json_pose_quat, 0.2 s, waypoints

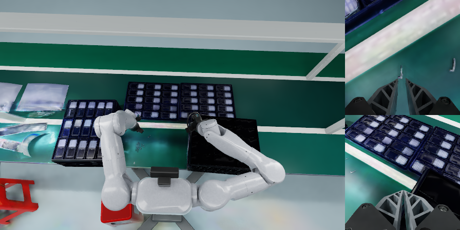R 417 -136 278, 52 29 -80, 48 -88 0, 0. L 455 234 40, 13 -7 -99, -51 -86 0, 10. Camera -80 -26 1338, 46 1 -89, 3 -100 1
{"right": {"position": [0.417, -0.136, 0.278], "rotation": [0.078, -0.919, -0.235, -0.305], "gripper": 0.000}, "left": {"position": [0.455, 0.234, 0.040], "rotation": [0.018, 0.961, -0.265, 0.073], "gripper": 0.010}}

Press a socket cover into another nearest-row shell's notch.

{"right": {"position": [0.418, -0.135, 0.279], "rotation": [0.077, -0.919, -0.236, -0.307]}, "left": {"rotation": [0.018, 0.961, -0.265, 0.072], "gripper": 0.008}}
